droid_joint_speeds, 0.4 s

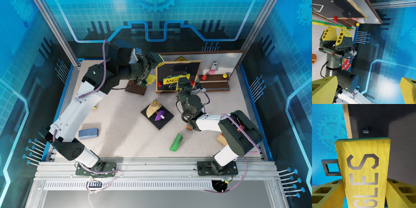R joints 32 90 32 66 22 87, 393 -124 243, 98 19 10, 10 3 -99, 45. L joints -35 90 110 -49 22 -77, 301 -7 427, 42 -79 -45, 18 -41 89, 74. Camera -158 -4 961, 50 0 -87, -1 -100 -1

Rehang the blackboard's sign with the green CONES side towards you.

[0.22, -0.78, -0.34, -0.23, -0.59, 0.07, 0.63, 0.00, -0.49, -0.17, -0.55, 0.40, 0.43, 0.20]
